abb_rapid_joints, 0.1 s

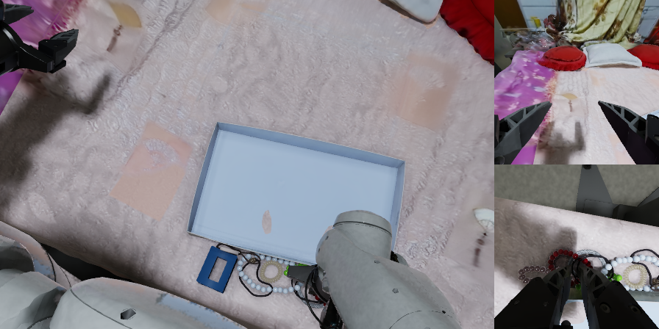R joints -82 -29 26 -91 -91 -41 27, 185 -330 22, -8 -2 -100, -14 99 0, 13. L joints 125 -80 -91 -123 -7 30 -3, 369 210 239, 82 -9 -56, -11 -99 0, 79. Camera 56 -235 942, 29 12 -95, 37 -93 0
T_ROB_R: MoveAbsJ [-82.3,-28.7,26.2,-91.1,-91.0,-40.9,26.5], vmax, fine, tool0;
T_ROB_R: g_MoveTo 12.7;
T_ROB_L: MoveAbsJ [124.8,-79.6,-91.4,-122.8,-7.1,30.4,-2.9], vmax, fine, tool0;
T_ROB_L: g_MoveTo 78.8;

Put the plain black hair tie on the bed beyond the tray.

T_ROB_R: MoveAbsJ [-82.3,-28.5,26.2,-91.1,-91.2,-40.8,25.7], vmax, fine, tool0;
T_ROB_R: g_MoveTo 4.7;
